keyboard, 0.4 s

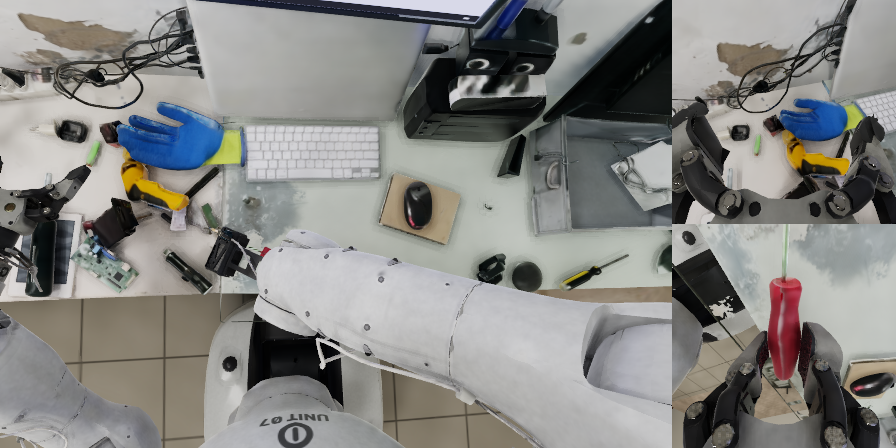R -7 653 -3, -8 99 8, 37 -4 93, 29. L -351 532 149, 23 24 94, 97 -2 -23, 120. Camera 757, 12 99 10, 99 -12 0

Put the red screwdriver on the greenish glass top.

R> a13 r1 s13 k4 e16 j1 x29
